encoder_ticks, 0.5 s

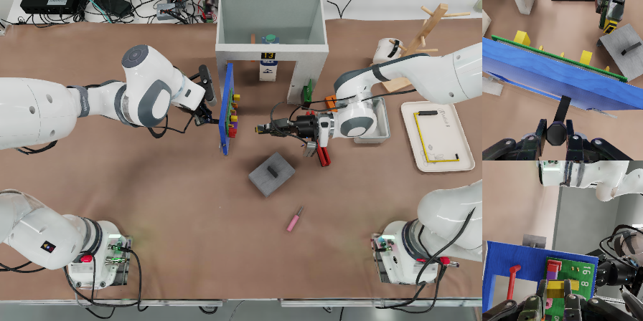R joints -30 36 64 -140 109 133 87, 342 -38 199, -1 100 -9, -18 9 98, 20. L joints -31 -5 -13 -141 -28 153 55, 381 140 211, 9 -36 -93, -97 -24 0, 23. Camera -89 21 1043, 35 1 -94, 0 -100 -1
1708,2459,2774,461,3290,3556,3041,20,1695,1992,1900,442,1730,3787,2679,23

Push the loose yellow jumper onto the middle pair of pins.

1761,2543,2776,554,3408,3585,3054,0,1695,1992,1900,442,1730,3787,2679,0
